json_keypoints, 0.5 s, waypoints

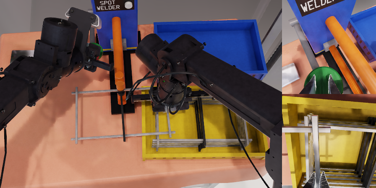R 300 -94 109, -1 0 -100, -1 -100 0, 5. L 438 78 181, 64 -33 -69, -45 -89 1, 16. Camera 1 -3 868, 41 -4 -91, -8 -100 1
{"right": {"points": [300.7, -94.6, 228.6, 299.9, -82.0, 108.6, 299.8, -106.8, 108.6]}, "left": {"points": [360.7, 118.3, 263.9, 430.0, 62.6, 181.3, 446.0, 94.3, 181.0]}}

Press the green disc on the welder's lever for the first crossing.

{"right": {"points": [300.7, -94.5, 228.7, 300.0, -84.4, 108.7, 299.8, -104.4, 108.7]}, "left": {"points": [359.8, 118.1, 253.5, 426.8, 62.8, 168.8, 442.9, 94.4, 168.4]}}
